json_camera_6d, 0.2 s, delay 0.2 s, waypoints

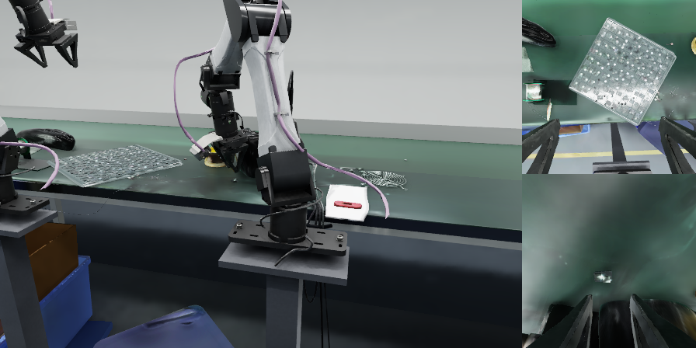R -75 -23 991, 12 88 45, -50 -34 80, 33. L -524 -288 972, 13 70 70, 97 7 -25, 90. Camera 337, 0 -95 -32
{"right": {"position": [-0.075, -0.023, 0.991], "rotation": [-0.860, 0.319, -0.398, -0.496, -0.342, 0.798], "gripper": 0.033}, "left": {"position": [-0.524, -0.288, 0.972], "rotation": [0.224, -0.707, 0.671, 0.966, 0.067, -0.251], "gripper": 0.090}}

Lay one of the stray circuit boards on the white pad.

{"right": {"position": [-0.072, -0.014, 0.996], "rotation": [-0.855, 0.313, -0.413, -0.505, -0.329, 0.798], "gripper": 0.033}, "left": {"position": [-0.524, -0.288, 0.972], "rotation": [0.224, -0.707, 0.671, 0.966, 0.067, -0.251], "gripper": 0.090}}
